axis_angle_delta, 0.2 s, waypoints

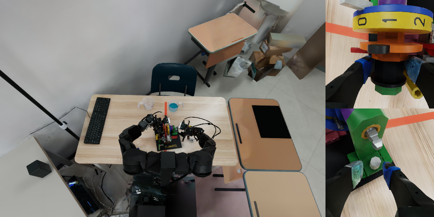R 344 -90 49, 33 71 -62, 94 -32 14, 26. L 330 26 92, 7 -42 -90, -98 -19 2, 44. Camera -172 31 1268, 50 0 -87, 3 -100 2

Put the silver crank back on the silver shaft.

right rotation: 0.54 -0.72 -0.43 0.3; gripper: 2.8
left position: 0.1 0.0 0.0; rotation: 0.56 -0.29 -0.77 0.2; gripper: 0.0
